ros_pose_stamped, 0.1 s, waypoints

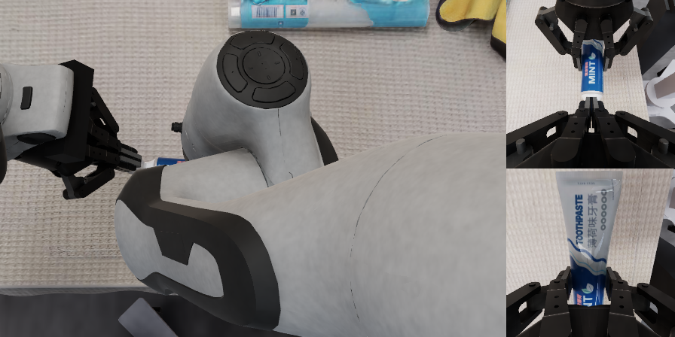R 301 58 105, 0 21 -98, -100 1 0, 35. L 303 146 153, 1 -52 -85, -100 -1 0, 1. Camera 108 -12 851, 26 1 -96, 4 -100 0
right_pose: {position: {x: 0.3012, y: 0.0577, z: 0.1053}, orientation: {x: -0.700, y: 0.706, z: 0.075, w: 0.075}}
right_gripper: {position: 0.0349}
left_pose: {position: {x: 0.3032, y: 0.1459, z: 0.1531}, orientation: {x: 0.682, y: -0.678, z: 0.195, w: 0.190}}
left_gripper: {position: 0.0011}

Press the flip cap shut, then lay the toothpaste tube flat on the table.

right_pose: {position: {x: 0.3004, y: 0.0573, z: 0.1053}, orientation: {x: -0.700, y: 0.706, z: 0.075, w: 0.075}}
right_gripper: {position: 0.0000}
left_pose: {position: {x: 0.3027, y: 0.1675, z: 0.1357}, orientation: {x: 0.678, y: -0.682, z: 0.196, w: 0.194}}
left_gripper: {position: 0.0000}
